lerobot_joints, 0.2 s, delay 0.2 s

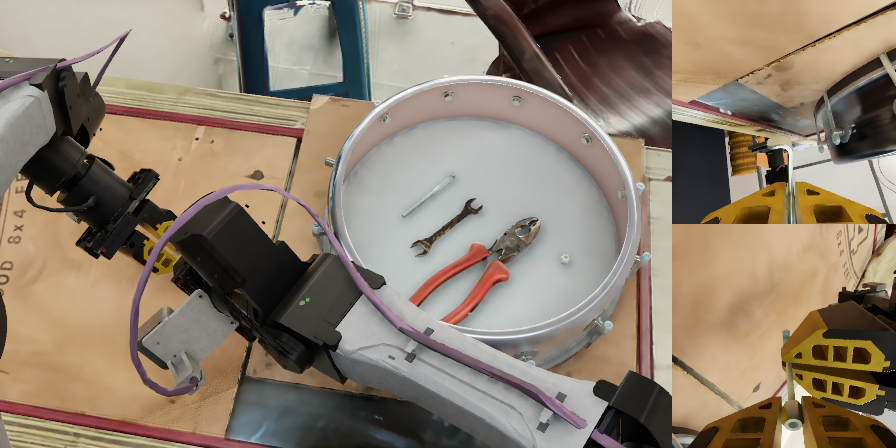R joints 61 120 102 -26 6 -95, 296 184 167, 44 58 -69, 26 65 71, 10. L joints 4 117 94 -89 42 -45, 321 221 133, -23 -69 -69, 87 -46 17, 4. Camera -34 -10 888, 48 8 -87, 12 -99 -3
{"right_j1.pos": 61.1, "right_j2.pos": 120.0, "right_j3.pos": 102.4, "right_j4.pos": -26.0, "right_j5.pos": 6.2, "right_j6.pos": -95.4, "right_grip.pos": 10, "left_j1.pos": 4.4, "left_j2.pos": 117.3, "left_j3.pos": 93.9, "left_j4.pos": -89.0, "left_j5.pos": 42.2, "left_j6.pos": -45.1, "left_grip.pos": 4}

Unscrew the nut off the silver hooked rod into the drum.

{"right_j1.pos": 61.1, "right_j2.pos": 119.4, "right_j3.pos": 102.6, "right_j4.pos": -26.9, "right_j5.pos": 6.3, "right_j6.pos": -95.3, "right_grip.pos": 3, "left_j1.pos": 5.3, "left_j2.pos": 118.1, "left_j3.pos": 94.6, "left_j4.pos": -87.3, "left_j5.pos": 40.1, "left_j6.pos": -45.1, "left_grip.pos": 0}
